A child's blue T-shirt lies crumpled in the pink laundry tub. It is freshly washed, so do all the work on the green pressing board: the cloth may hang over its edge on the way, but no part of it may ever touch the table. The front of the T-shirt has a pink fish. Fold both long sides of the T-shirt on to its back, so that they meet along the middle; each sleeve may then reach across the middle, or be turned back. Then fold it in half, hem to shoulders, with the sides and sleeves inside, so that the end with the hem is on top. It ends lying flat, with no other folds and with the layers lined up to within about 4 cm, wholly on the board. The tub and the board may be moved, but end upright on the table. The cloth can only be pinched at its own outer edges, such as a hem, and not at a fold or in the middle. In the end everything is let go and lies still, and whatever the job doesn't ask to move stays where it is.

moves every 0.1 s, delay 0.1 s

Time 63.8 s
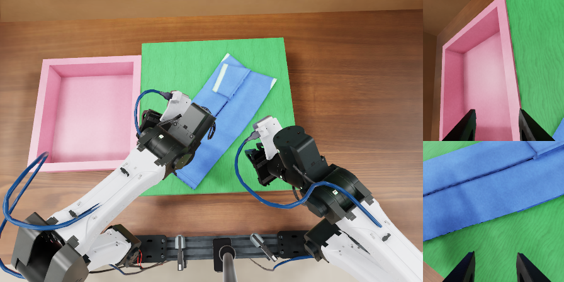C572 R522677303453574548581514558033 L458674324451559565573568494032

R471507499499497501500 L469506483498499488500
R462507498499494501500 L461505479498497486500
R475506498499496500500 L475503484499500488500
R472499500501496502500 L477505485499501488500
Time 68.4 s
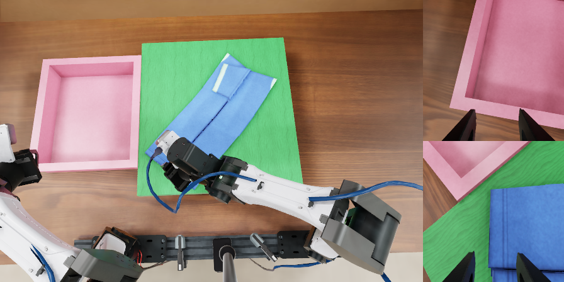C572 R470695299437572529558520579033 L393671299487578562598499521032

R505518494
R510525492498500497500
R513529491498500495500
R513528492498500495500
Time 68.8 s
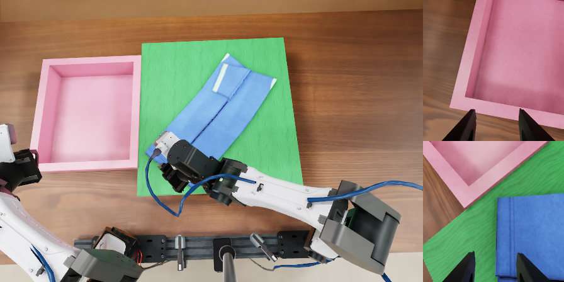C572 R468694299433568530557520580033 L393671299487578562598499521032

R512527493498500495500
R512528493498501495500
R512528493497501495500
R512526493497501494500
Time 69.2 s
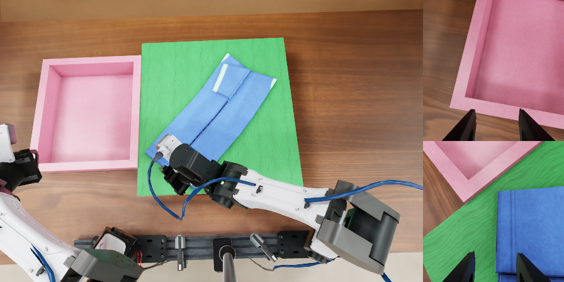C572 R468697298433568530556520580033 L393671299487578562598500521032

R512523495497501494500
R511521495498501495500
R511521496498500495500
R512521495497500495500
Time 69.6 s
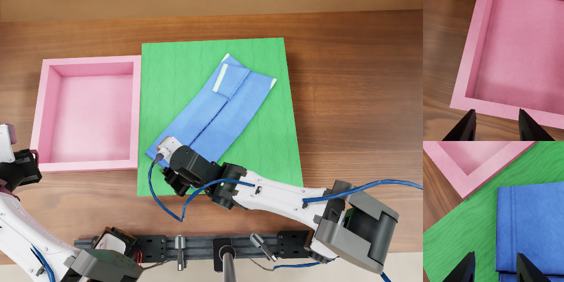C572 R468698298433568530556520580033 L393671299487578562598500521032

R512521496497500494500
R509517497498500495500
R507513498498500496500
R507513498498500496500
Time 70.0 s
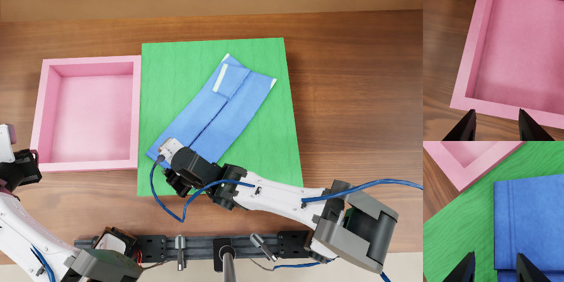C572 R469700297434569529557520580033 L393671299487578562598500521032

R507512498498500497500
R506509497498500497468
R506506497498500496468
R505505498498500497489
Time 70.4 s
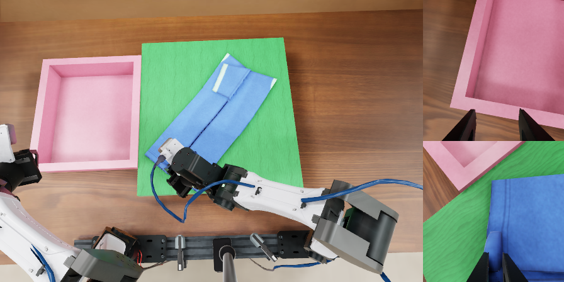C572 R470700297434569530557520580012 L392671299487578561598500521032

R504503499499500498490
R504503499499500498490
R504503499
R504504499
R504504499
R504503498
R504503498
R499490503498503499490
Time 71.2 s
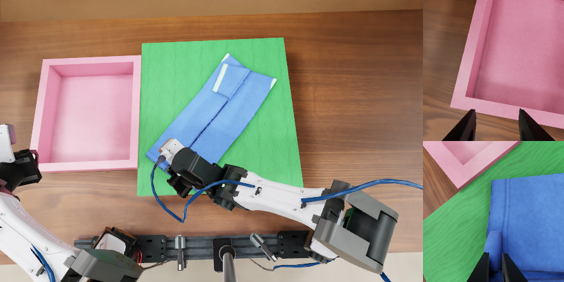C572 R470700297434569529557520580012 L392671299487578561598500521032

R494477507497506499490
R482478518496513503490
R470482528496519507490
R471485526498517508490
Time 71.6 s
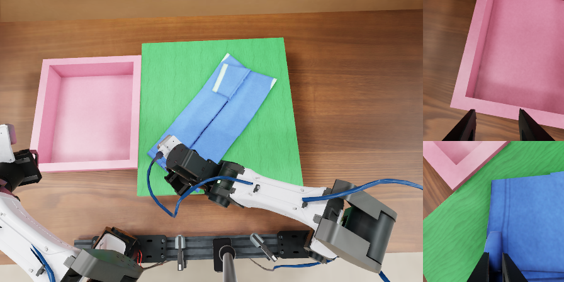C572 R469699299440574530563521575012 L392671299487578561598500521032

R473486528498518509490
R475486528498517509490
R473487529498517509490
R480487522499513508490
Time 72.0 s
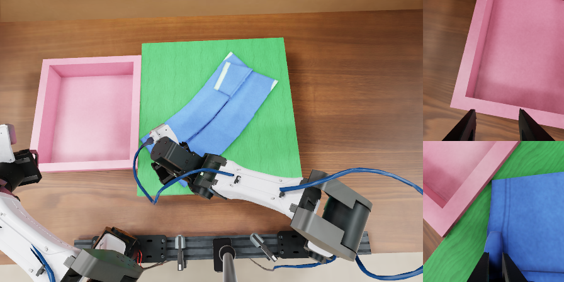C572 R462699306442573537573526563012 L392671299487578561598500521032

R483487520499512508490
R485487519499511507490
R484487520500510507490
R485487518500508507490
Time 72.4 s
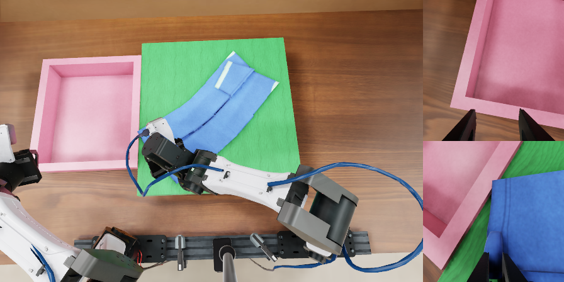C572 R459699310444572542579529554012 L392671299487578561598500521032

R485487516500507507490
R485487515500506506490
R485487514500505506490
R484487513500505507490
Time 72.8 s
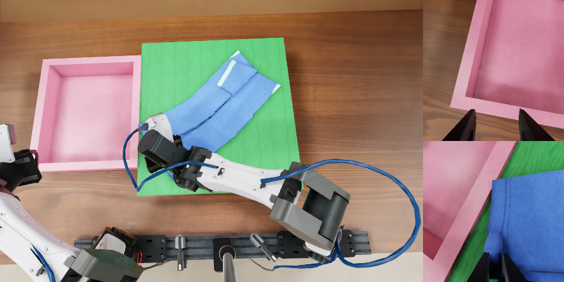C572 R458699314447571546582530548012 L392671299487578561598500521032

R485487511500503507490
R486486508500502506490
R487487506500501506490
R487486505500500506490
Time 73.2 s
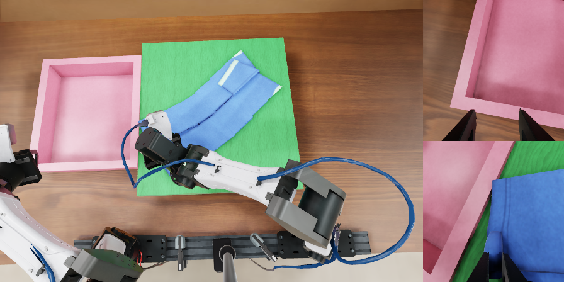C572 R457699316448571548584531544012 L392671299487578561598500521032

R487486505500499505490
R487486505500499505490
R488487503501499505490
R490488500501498505490
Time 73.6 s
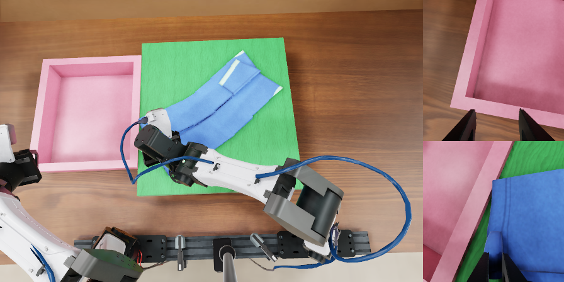C572 R456699318449571549585532543012 L392671299487578561598500521032

R491488499501498504490
R491489499501498504490
R492490499501498503490
R495494498500498502490
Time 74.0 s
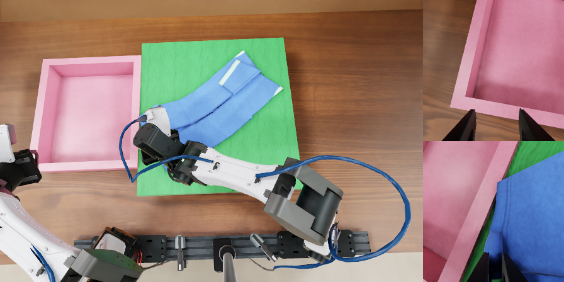C572 R455698318448570549584534542012 L392671299487578561598500521032

R495495497
R496496497
R497496497
R498497498
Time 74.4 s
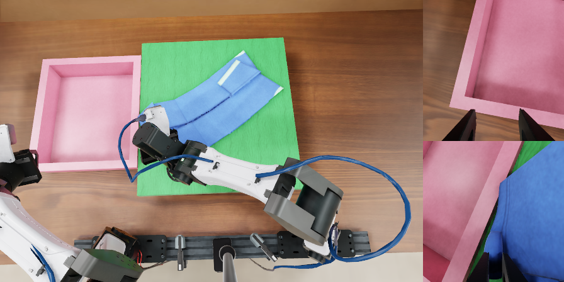C572 R455697318447569549584534543012 L392671299487578561598500521032

R498498498
R499498499
R499498499
R499498499
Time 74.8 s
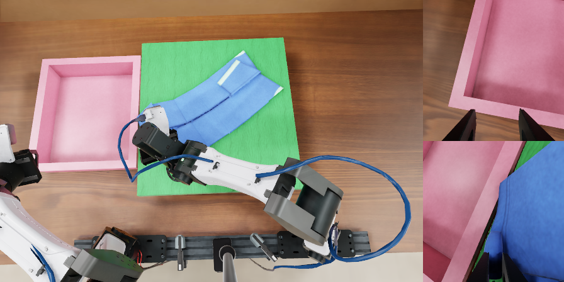C572 R454697318446569548583535543012 L392671299487578561598500521032

R499498499
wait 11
R502476502498496504490
R504453503496493508490
R505431504494490513490
R505416508494490517490
R522429515493493515490
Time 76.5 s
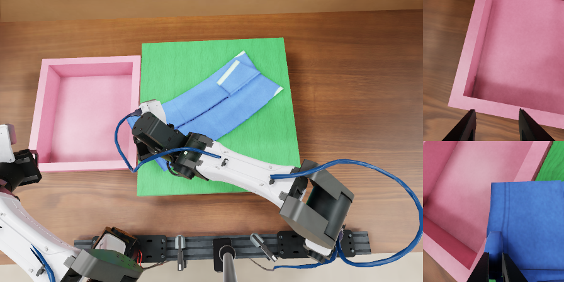C572 R452684316436566538575544550012 L392671299487578561598500521032

R537451524491496512490
R545475527489499509490
R545485525489500508490
R545488522490501508490
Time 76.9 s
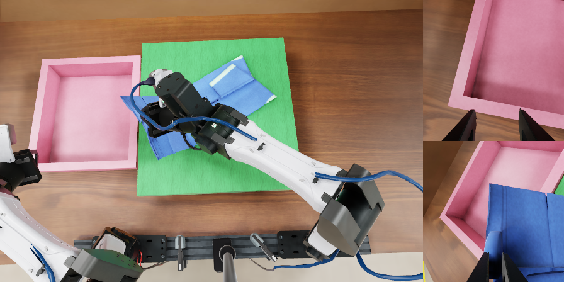C572 R460664322423557529563559551012 L392671299487578561598500521032

R536497514492502504490
R538502514491502503490
R543508517490502502490
R549508522488502503490
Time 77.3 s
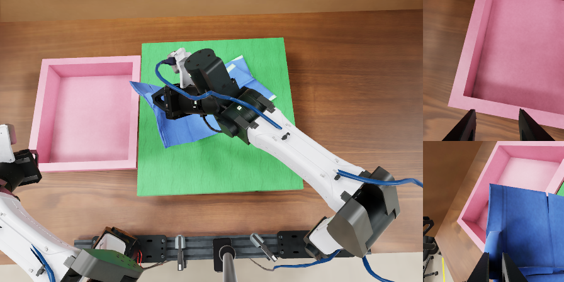C572 R468656327417550524554568549012 L392671299487578561598500521032

R540510517491503502490
R539509514491502502490
R542508515490502503490
R549507520490503503490
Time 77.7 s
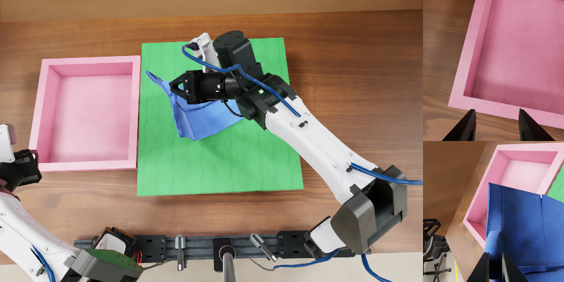C572 R478654333413546520549574546012 L392671299487578561598500521032

R540508517492504502490
R537507516492502502490
R539506520492502503490
R545506526492503504490
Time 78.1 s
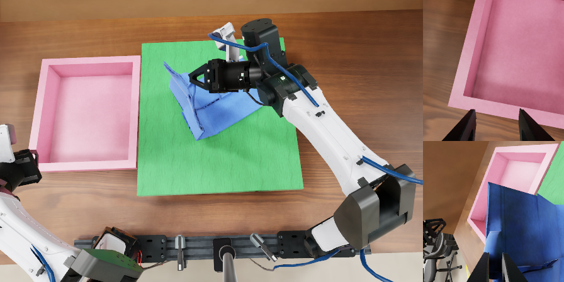C572 R488652338411542517545579541012 L392671299487578561598500521032

R546513532492503504490
R543523533490502503490
R542527534490501502490
R532524524492502501490
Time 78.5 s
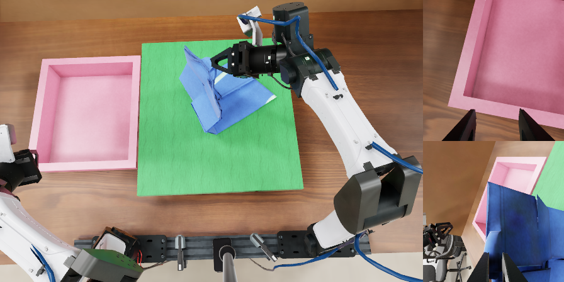C572 R500651347408537515540583538012 L392671299487578561598500521032

R532523524494502501490
R535523526493502502490
R541527532493502502490
R534528525493503500490
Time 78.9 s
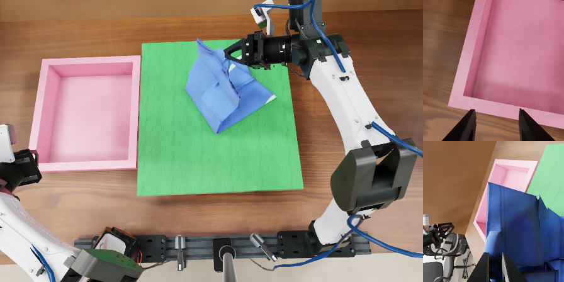C572 R508653354407534513537586536012 L392671299487578561598500521032

R532531523495502500490
R533532523496502499490
R538537528496502499490
R534535522496503499490
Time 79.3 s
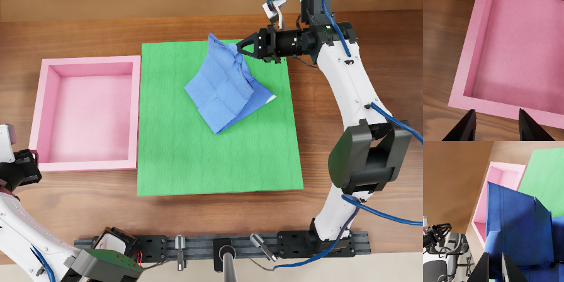C572 R515658360406533511535587534012 L392671299487578561598500521032

R533537522497503498490
R533537521496502498490
R538541525496502499490
R534539520497503499490
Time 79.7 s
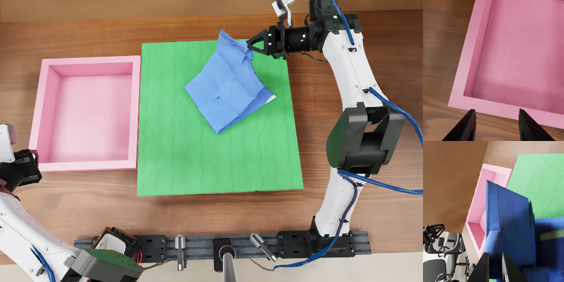C572 R522664367406533510535588534012 L392671299487578561598500521032

R532543518497503498490
R530543516496502498490
R532546517496502499490
R530545514495503499490
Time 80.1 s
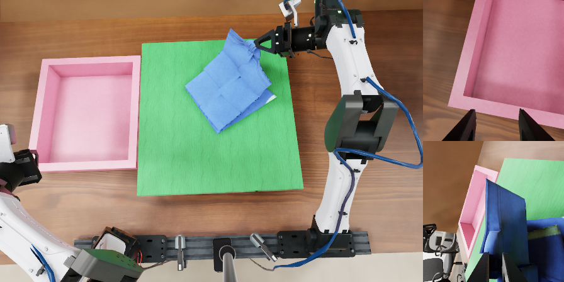C572 R527672372406533510534587535012 L392671299487578561598500521032

R527543510495503498490
R523537507495503498490
R522535506495503499490
R522536505493504499490
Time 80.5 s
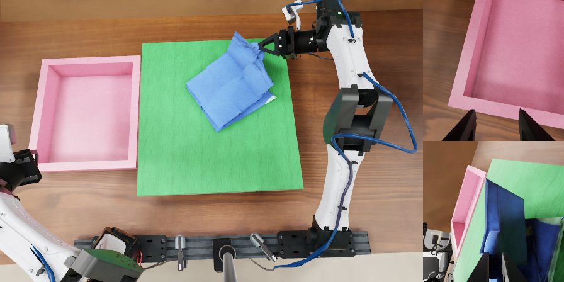C572 R531679376406533509534586538012 L392671299487578561598500521032

R522536504492504499490
R521533503492504499490
R521531503492504498490
R521530503492504498490
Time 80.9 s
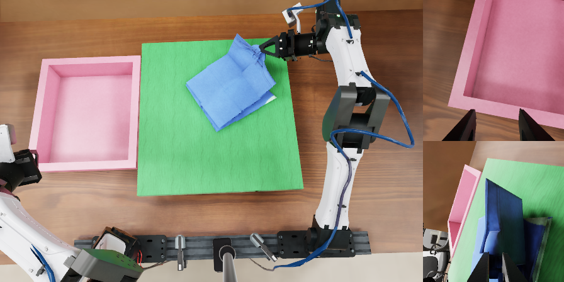C572 R532684377406532509534586538012 L392671299487578561598500521032

R521531502492504498490
R521533502491504498490
R520532501491504498490
R519530500491504498490
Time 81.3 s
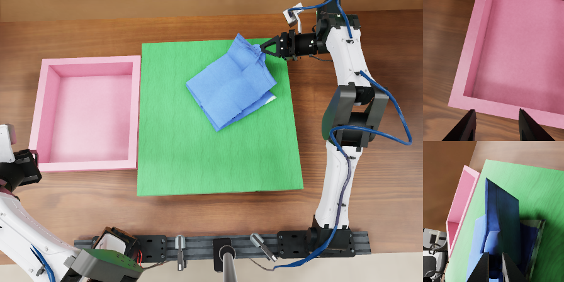C572 R533685378406532510533586540012 L392671299487578561598500521032

R519528499490504497490
R518528498490504497490
R518528499491504497490
R518528499490505497490
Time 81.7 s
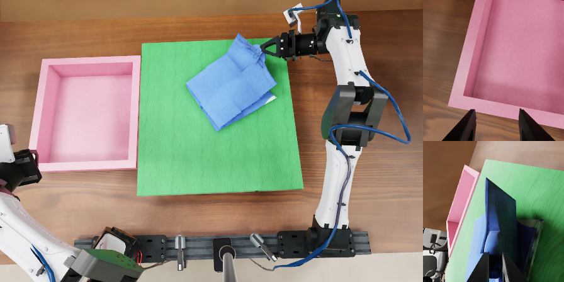C572 R533685378406531509533586539012 L392671299487578561598500521032

R516526498491504497490
R510523496491503497490
R505520497493501497490
R502517497495501497490
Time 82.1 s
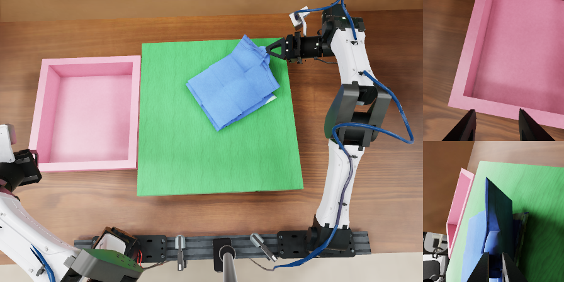C572 R537688379406531511533588534012 L392671299487578561598500521032

R500512499498500497490
R499509499499500497490
R498507499500499496490
R499507499500499496490
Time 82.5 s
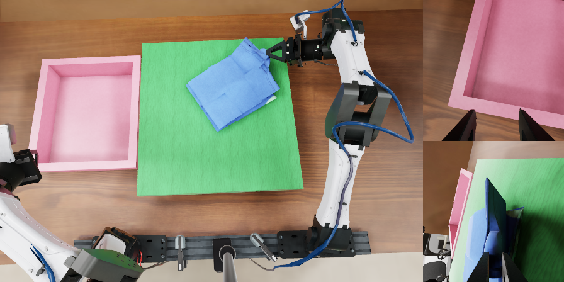C572 R538690378405531511533589531012 L392671299487578561598500521032

R500506500500500496490
R500503501
R499498500
R497492500501499504490
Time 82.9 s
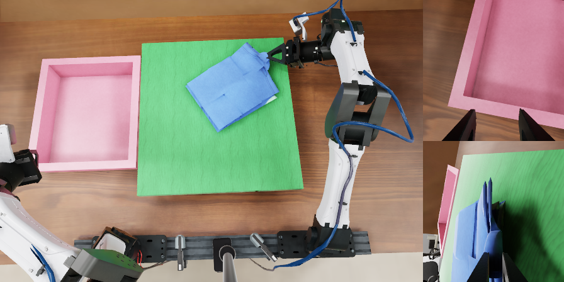C572 R539695378408539511540587529012 L392671299487578561598500521032

R495486500502499506490
R495484501503499506490
R496484501503500506490
R496485501503500505490
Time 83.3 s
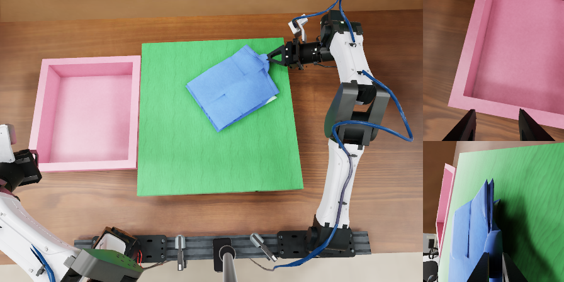C572 R539696378408538510540587529012 L392671299487578561598500521032

R497488500502500503490
R498490499
R499492500
R500493500
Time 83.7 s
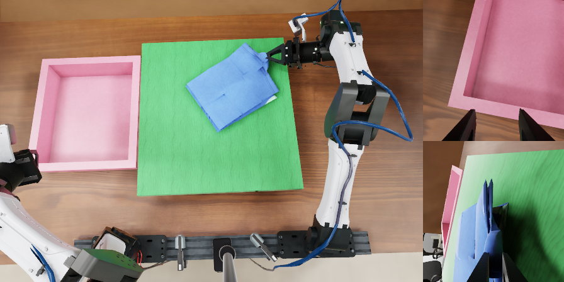C572 R538694378407535510536588530012 L392671299487578561598500521032

R500493500
R500493500
R500494500
R500495500
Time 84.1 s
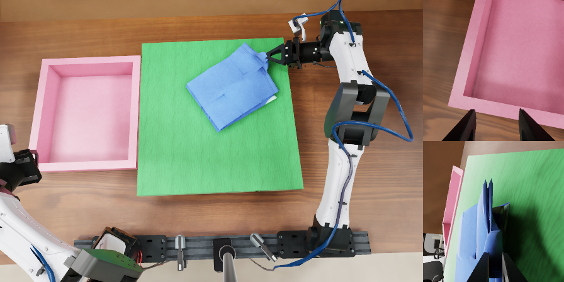C572 R538694378407535511536588530012 L392671299487578561598500521032

R501497500
hold
hold
hold
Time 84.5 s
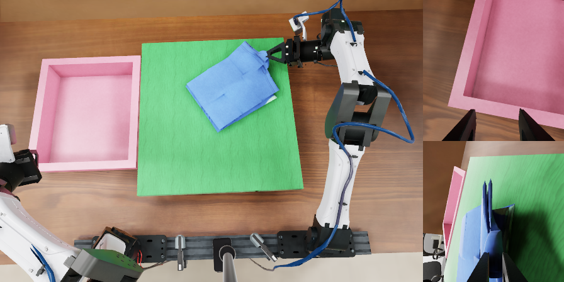C572 R538692378407535511536588531012 L392671299487578561598500521032

R500502497500498500490
R499503494500497500490
R499503495502496500490
R498505497504495500490
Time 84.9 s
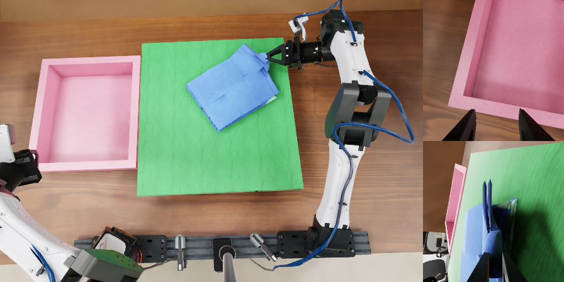C572 R538692376407535509536589528012 L392671299487578561598500521032

R498507499504496500490
R499512501504497500490
R499515502
R500516502
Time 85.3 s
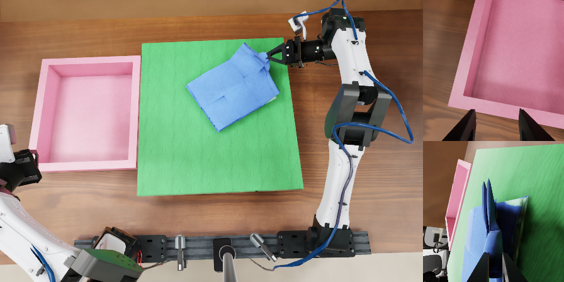C572 R538689375406535507535588533012 L392671299487578561598500521032

R500516502
R499515502
R500514502
R500509501
